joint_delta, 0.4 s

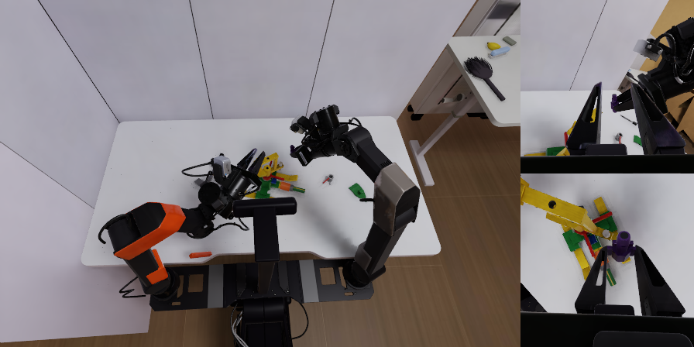R joints 26 101 -101 51 14 -13, 332 -119 200, 40 48 -78, 71 -70 -7, 27. L joints -61 97 -37 -78 22 -19, 281 1 277, 79 -58 20, -60 -66 46, 30. Camera -144 24 921, 49 -3 -87, -5 -100 1

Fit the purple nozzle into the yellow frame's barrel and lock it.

R514521445488580761473 L500500500500500500499
